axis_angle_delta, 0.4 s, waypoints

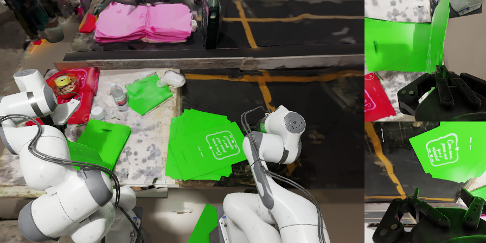R 349 -363 391, 49 -1 -87, 2 100 0, 88. L 305 548 383, -19 2 -98, -97 17 19, 9. Camera -176 6 1214, 57 -2 -82, -1 -100 1

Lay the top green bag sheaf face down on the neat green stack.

left position: 3.4 -0.2 -1.4; rotation: 0.13 -0.50 0.85 3.7; gripper: 0.0
